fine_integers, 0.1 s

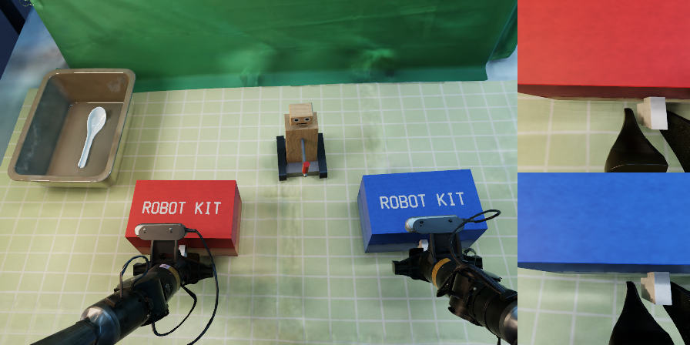R 278 -218 40, 53 5 -85, 9 -100 0, 32. L 257 231 40, 53 -1 -85, 0 -100 1, 32. Camera -2 5 851, 49 10 -87, 5 -100 -8
27764,-21830,4020,-29902,-1278,-8582,3214,25709,23054,3994,30130,-20,8641,3212

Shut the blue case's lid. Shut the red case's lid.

25926,-22043,7560,-29761,-1231,-9073,4474,23858,23139,7536,30053,-40,9101,4480
